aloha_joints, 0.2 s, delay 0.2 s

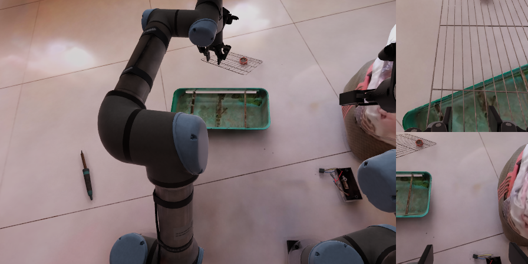R joints -72 -53 -112 -78 83 17, 369 -338 429, 47 1 -88, -2 -100 -2, 88. L joints -98 -124 -62 -81 91 16, 717 46 240, 7 1 -100, -41 -91 -3, 46. Camera 10 3 962, 46 11 -88, 4 -99 -11
[-1.716, -2.157, -1.077, -1.414, 1.590, 0.272, 0.52, -1.257, -0.920, -1.962, -1.355, 1.440, 0.294, 1.00]

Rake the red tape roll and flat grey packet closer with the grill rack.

[-1.704, -1.972, -1.248, -1.559, 1.626, 0.291, 0.06, -1.257, -0.920, -1.962, -1.355, 1.440, 0.294, 1.00]
